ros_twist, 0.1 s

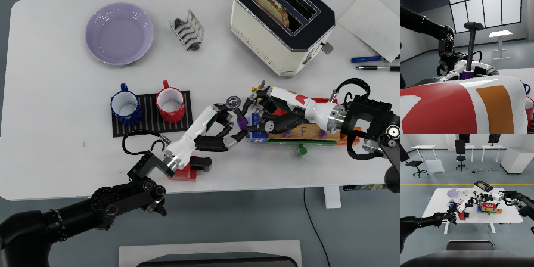R 402 -64 292, -25 97 -2, 96 24 -17, 27, tips -50 107 195, -57 156 213, -55 106 159, -75 108 152, -96 111 146. L 395 -66 271, -2 -89 46, 97 -14 -22, 15, tips 35 118 187, 39 167 196, 42 129 142, 58 138 132, 77 146 123. Camera 166 35 1075, 26 -1 -97, -3 -100 0

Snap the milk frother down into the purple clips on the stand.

right_twist: {linear: {x: -0.002, y: 0.028, z: -0.002}, angular: {x: 0.00, y: 0.00, z: 0.00}}
right_gripper: {position: 0.033}
right_thumb: {thumb_x: 0.000, thumb_y: 0.000, thumb_z: 0.000}
right_index: {index_x: 0.000, index_y: 0.000, index_z: 0.000}
right_middle: {middle_x: 0.000, middle_y: 0.000, middle_z: 0.000}
right_ring: {ring_x: 0.000, ring_y: 0.000, ring_z: 0.000}
right_little: {little_x: 0.000, little_y: 0.000, little_z: 0.000}
left_twist: {linear: {x: 0.000, y: 0.000, z: 0.000}, angular: {x: 0.00, y: 0.00, z: 0.00}}
left_gripper: {position: 0.000}
left_thumb: {thumb_x: 0.000, thumb_y: 0.000, thumb_z: 0.000}
left_index: {index_x: 0.000, index_y: 0.000, index_z: 0.000}
left_middle: {middle_x: 0.000, middle_y: 0.000, middle_z: 0.000}
left_ring: {ring_x: 0.000, ring_y: 0.000, ring_z: 0.000}
left_little: {little_x: 0.000, little_y: 0.000, little_z: 0.000}
